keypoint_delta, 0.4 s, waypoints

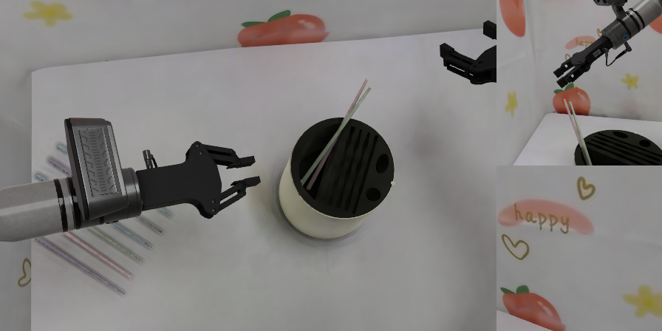R 297 642 320, -38 58 72, 88 -1 47, 62. L -2 629 140, 91 35 24, 25 0 -97, 19. Camera 902, 0 97 23, 100 0 0

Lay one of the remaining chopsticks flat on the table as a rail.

L604462546466537559452545533
